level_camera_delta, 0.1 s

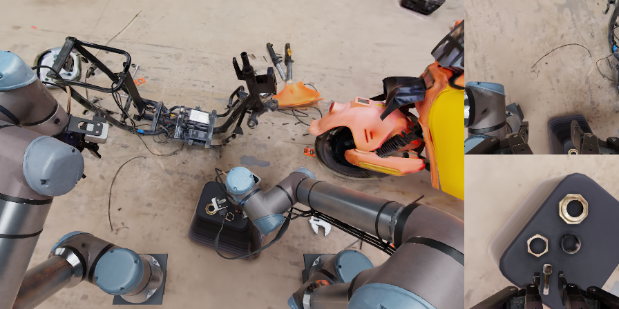R 43 939 331, 4 99 10, -37 -8 93, 26. L -360 590 319, 0 100 0, 40 0 92, 57. Camera 1201, 2 86 51, 100 -2 0

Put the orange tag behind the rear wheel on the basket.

R521453524502503495501 L500500500500500500501
